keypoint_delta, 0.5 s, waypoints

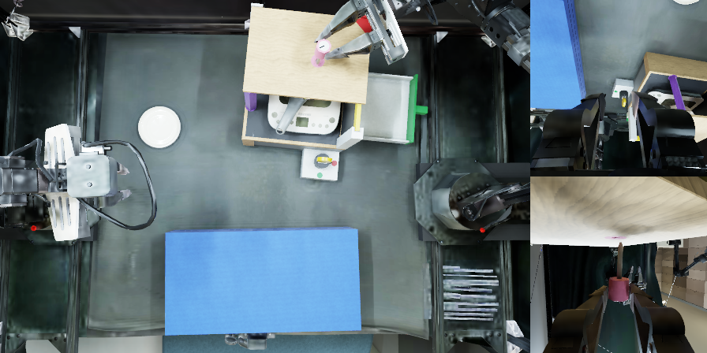R 117 570 265, -89 24 -40, 41 0 -91, 24. L -211 554 33, 50 87 6, -12 0 99, 25. Camera 848, 2 100 8, 100 -2 0

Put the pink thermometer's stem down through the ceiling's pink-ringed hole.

R502514501510500481490500524 L500500500499501505501500496
